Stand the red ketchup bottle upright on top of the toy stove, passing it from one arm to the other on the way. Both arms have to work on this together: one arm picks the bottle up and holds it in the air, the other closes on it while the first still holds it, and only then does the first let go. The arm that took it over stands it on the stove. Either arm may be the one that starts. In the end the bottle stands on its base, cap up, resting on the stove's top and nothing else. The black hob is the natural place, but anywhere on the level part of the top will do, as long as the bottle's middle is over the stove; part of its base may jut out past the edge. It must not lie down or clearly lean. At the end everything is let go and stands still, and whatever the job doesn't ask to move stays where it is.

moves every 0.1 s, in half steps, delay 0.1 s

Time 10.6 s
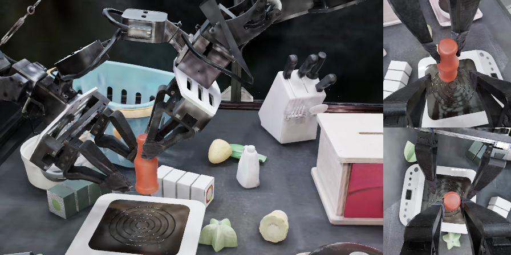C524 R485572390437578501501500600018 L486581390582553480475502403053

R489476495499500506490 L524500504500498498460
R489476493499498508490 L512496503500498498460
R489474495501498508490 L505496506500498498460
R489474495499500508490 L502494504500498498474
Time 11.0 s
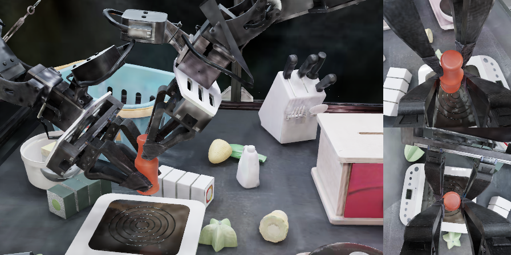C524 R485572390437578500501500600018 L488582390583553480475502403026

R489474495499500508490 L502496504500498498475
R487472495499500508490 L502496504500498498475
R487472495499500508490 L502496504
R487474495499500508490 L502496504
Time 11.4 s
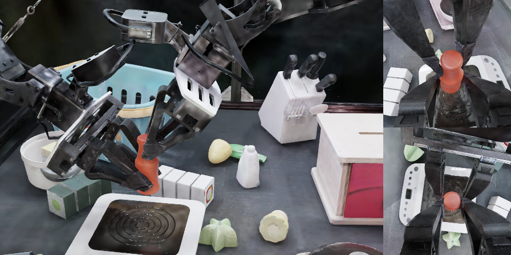C524 R485572390438578501501500600018 L488582390583553481476503403026

R487472493499500508519 L502494504
R487472493499500508519 L502494504
R487472493499498508516 L502494504
R487472495499500508500 L500496504
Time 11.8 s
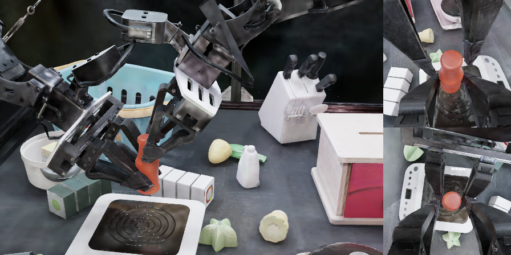C524 R485572390438578500501500600035 L488582390583553481476503403026

R487472495499500508500 L500496504
R487472495501498510500 L500496504
R488472497501498510500 L502494502
R504452496499500508522 L502494502
R522432496499500508522 L500496502
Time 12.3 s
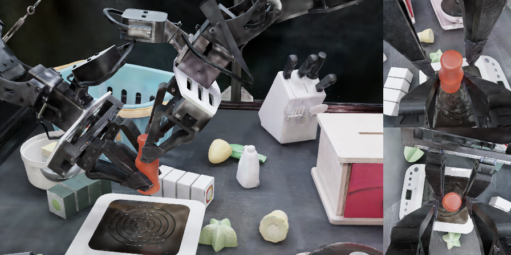C524 R485572390438578501501500600044 L488582390583553481476503403026

R540404496499500508513 L496506498498500500490
R550384497499500510500 L493514495
R554378495499498510500 L487530493498502500490
R554376495499498510500 L483542492
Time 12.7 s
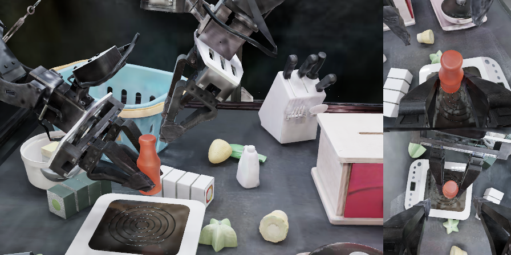C524 R494560390438578500501501600057 L489583390583552481476502403026

R542394496501500510500 L483550494
R532414497501500508500 L486552495
R516442497499500508500 L486546497
R506458495499498508500 L486538497498500504490
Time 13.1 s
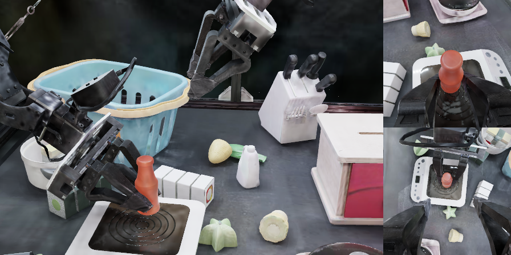C524 R500549390438578501501500600057 L488590389584551480476502403026

R498464496499498508500 L488530499
R498468496499500508500 L488526499
R496466496499500510500 L488518499
R496466496501500510500 L486510499
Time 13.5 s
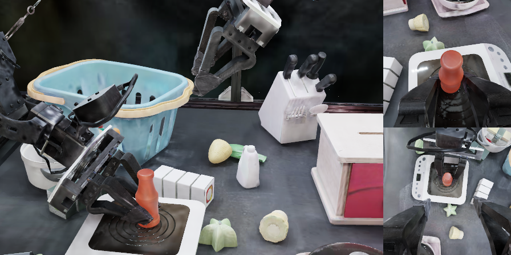C524 R501549390438579501501500600057 L488594389583552480476502403026

R496464496501498510500 L486504499498502502515
R496466496499498510500 L488500501498500502515
R496464496499498510500 L488502503500500502519
R496464496499500510500 L488502503500500502509
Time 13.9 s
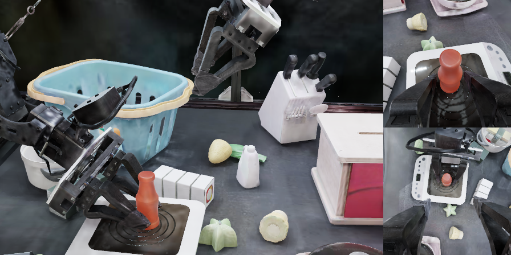C524 R501549389438579500501501600057 L488594388583552479475501403043

R494464497501500510500 L488500503
R496464496501500510500 L488502503
R495464494499498510500 L488502505
R494464497499500510500 L488502505
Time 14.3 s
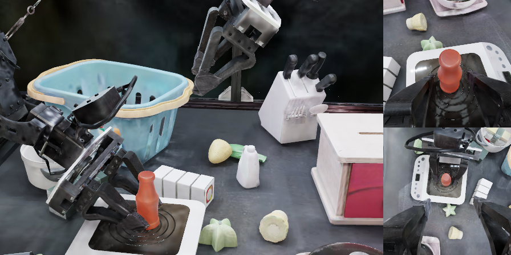C524 R501549390438579501502500600057 L488594388583552479474501403046

R494464497499498510500 L473492509500498502512
R496466496499498510500 L457482512500498502512
R496466496499500510500 L443468515498498502507
R494464497499500510500 L433460516
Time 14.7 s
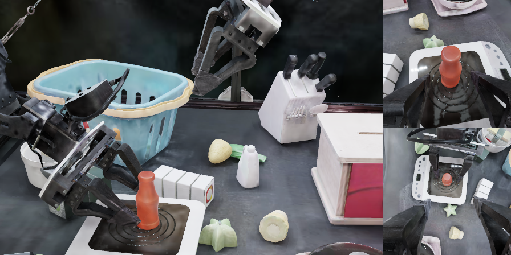C524 R501549389438579500501500600057 L482589390583552480476501403057

R494464497501498510500 L431454516
R496466496499500510500 L433454516
R496466496499500510500 L447464513
R494464497499500510500 L459476510
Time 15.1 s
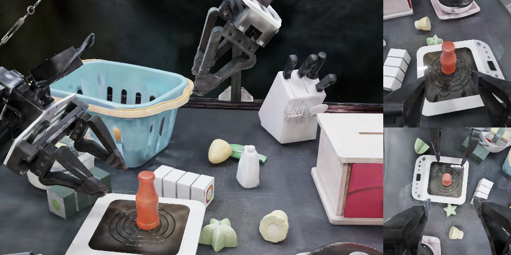C524 R501549389438579501501500600057 L474580392583551479476500403057

R496466496501498510500 L474492506
R496466496501498510500 L482504504
R494464497499500510500 L488510501
R496466496499500510500 L490512501
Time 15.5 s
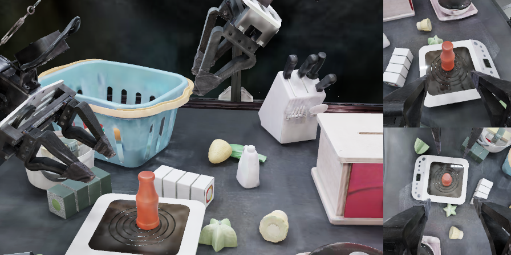C524 R501549390438579501501500600057 L472578393583551479476500403057

R496466496499498510500 L490512501
R494464497499498510500 L490512501
R494464497499500510500 L492510501
R496466498501500510500 L492510501
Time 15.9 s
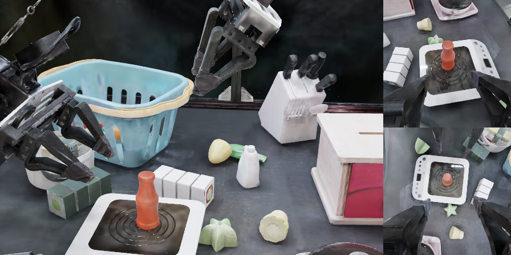C524 R501549389438579500501501600057 L472578393583551479475500403057

R494464499501500510500 L492510501
R494464497499500510500 L492510501
R493466495499498510500 L490512501
R493466495499498510500 L492510501
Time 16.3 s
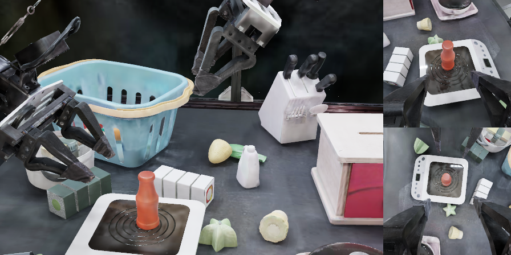C524 R501549390438579501501500600057 L472578393583551479476500403057

R494466497499500510500 L492510501
R494464497499500510500 L492510501
R494466497499500510500 L492510501
R494466497499500510500 L492510501
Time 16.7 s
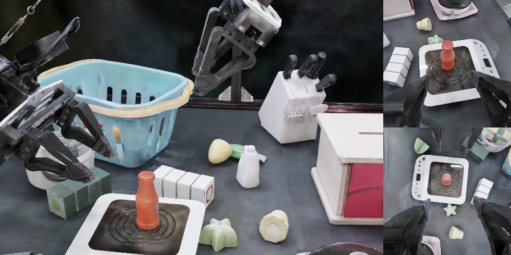C524 R501549390438579501501500600057 L472578393583551479475500403057

R494464497501498510500 L490512501
R494464497501498510500 L492510501
R494464497499500510500 L492510501
R494466497499500510500 L492510501
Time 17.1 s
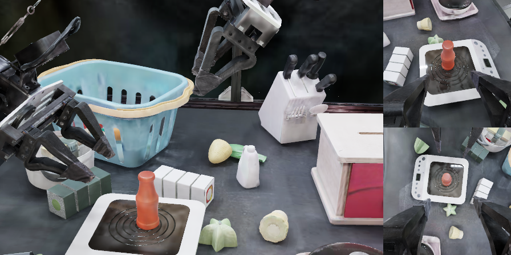C524 R501549390438579501501500600057 L472578393583551479476500403057

R494464497499498510500 L492510501
R494464497499500510500 L492510501
R494464497501500510500 L492510501
R494464497501498512500 L492510501
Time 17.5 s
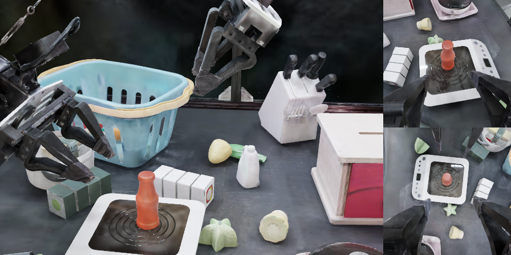C524 R501549390438579501502500600057 L472578393583551479476500403057

R493466495499498510500 L492510501
R494464497499498510500 L492510501
R495466494499500510500 L492510501
R495466494499498510500 L492510501
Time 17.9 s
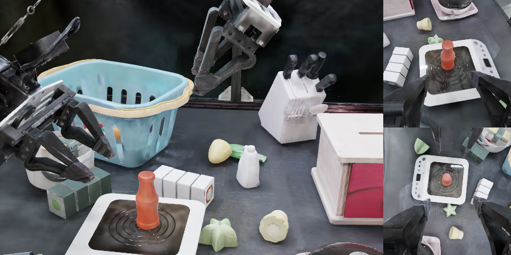C524 R501549390438579501501500600057 L472578393583551479476500403057

R494464497499500510500 L492510501
R494464497499500510500 L492510501
R495464494501498510500 L492510501
R494466497501498510500 L492510501
R494466497499500510500 L494508501
R496466496499500510500 L494506501
R496466496499500510500 L496504500
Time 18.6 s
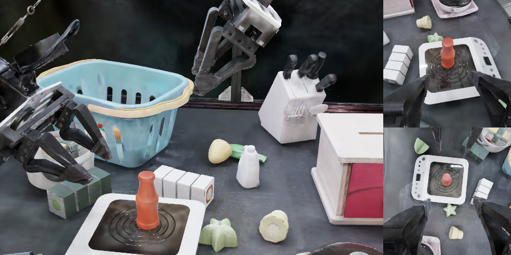C524 R501549390438579501501500600057 L471579393583552479476500403057

R494464497499498510500
R493464495499498510500
R493464495501498510500
R494466497501500510500
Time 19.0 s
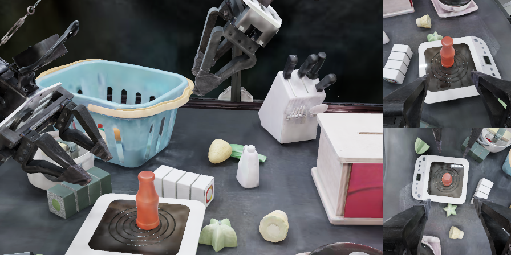C524 R501549389438579500501501600057 L471579393583552479475500403057

done
